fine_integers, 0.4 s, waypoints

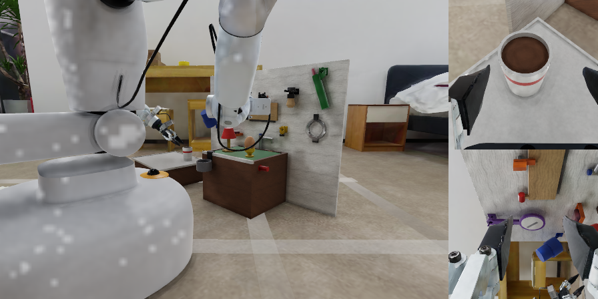R 427 -137 442, 82 57 0, 0 0 -100, 41. L 484 484 216, 55 -53 -64, -69 -72 0, 78. Camera -212 -768 448, 62 76 -18, 77 -63 0
42716,-13707,44167,-14409,7481,-7506,4094,48417,48431,21564,24049,-9738,11244,7830

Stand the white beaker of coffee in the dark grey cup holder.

42710,-13694,44192,-14350,7518,-7485,4196,48660,48737,21403,24053,-9717,11264,7856
